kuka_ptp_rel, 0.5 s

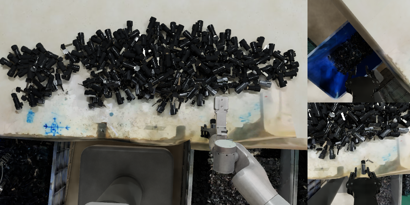R joints 30 89 -57 -127 120 33 -46, 316 -346 54, 33 -2 -94, -3 -100 1, 40. L joints -58 108 112 -131 -134 -6 42, 178 422 -23, 21 14 -97, 75 -66 7, 38. Camera 299 -151 1292, 8 1 -100, 2 -100 -1

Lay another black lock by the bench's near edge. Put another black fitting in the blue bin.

R: PTP_REL {A1 0.78, A2 -2.65, A3 0.58, A4 1.19, A5 1.14, A6 0.66, A7 -2.57}
R: GRIP(40.0)
L: PTP_REL {A1 -2.39, A2 2.91, A3 -12.38, A4 -2.39, A5 -8.82, A6 8.52, A7 8.90}
L: GRIP(39.1)
